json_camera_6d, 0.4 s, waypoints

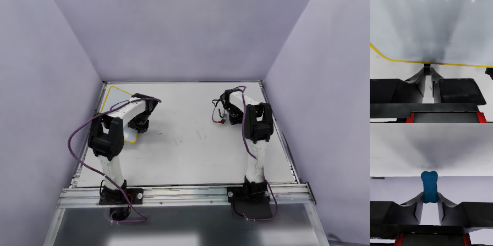R 377 -19 940, 65 46 60, 12 -84 53, 33. L -245 43 910, -49 49 73, -3 -84 54, 13. Camera 853, 1 -52 -85
{"right": {"position": [0.377, -0.019, 0.940], "rotation": [-0.747, 0.274, 0.606, 0.117, -0.843, 0.526], "gripper": 0.033}, "left": {"position": [-0.245, 0.043, 0.910], "rotation": [-0.873, -0.239, -0.426, -0.034, -0.841, 0.540], "gripper": 0.013}}

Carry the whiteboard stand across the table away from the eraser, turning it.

{"right": {"position": [0.377, -0.020, 0.940], "rotation": [-0.749, 0.273, 0.604, 0.118, -0.842, 0.527], "gripper": 0.023}, "left": {"position": [-0.245, 0.052, 0.928], "rotation": [-0.874, -0.241, -0.423, -0.034, -0.837, 0.547], "gripper": 0.000}}
